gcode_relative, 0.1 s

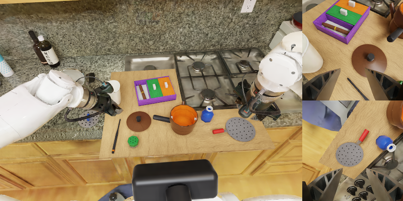R 344 -308 209, 22 -13 -97, 78 62 10, 43. L 464 164 119, 36 -49 -80, -78 -62 3, 43. Camera -21 27 722, 65 -1 -76, -4 -100 -3

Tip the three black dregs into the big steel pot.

T1 G91 G1 X-0.4 Y-0.2 Z-0.6 A0.0 B0.0 C0.0 S43.2
T2 G91 G1 X-2.2 Y-13.0 Z-0.6 A-0.2 B-0.4 C-4.1 S43.5
